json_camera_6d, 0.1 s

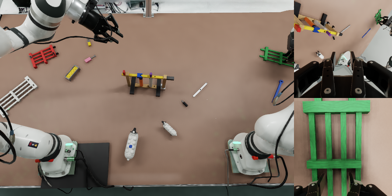R 957 -273 1206, -1 35 94, 31 -89 33, 48. L -130 -272 796, 74 35 58, 65 -59 -47, 34. Camera 1055, 0 -34 -94
{"right": {"position": [0.957, -0.273, 1.206], "rotation": [-0.949, -0.299, 0.100, 0.315, -0.890, 0.331], "gripper": 0.048}, "left": {"position": [-0.130, -0.272, 0.796], "rotation": [-0.174, -0.724, 0.668, 0.654, -0.592, -0.471], "gripper": 0.034}}

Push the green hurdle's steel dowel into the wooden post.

{"right": {"position": [0.957, -0.273, 1.207], "rotation": [-0.950, -0.297, 0.098, 0.313, -0.890, 0.332], "gripper": 0.044}, "left": {"position": [-0.130, -0.272, 0.796], "rotation": [-0.174, -0.724, 0.668, 0.654, -0.592, -0.470], "gripper": 0.033}}
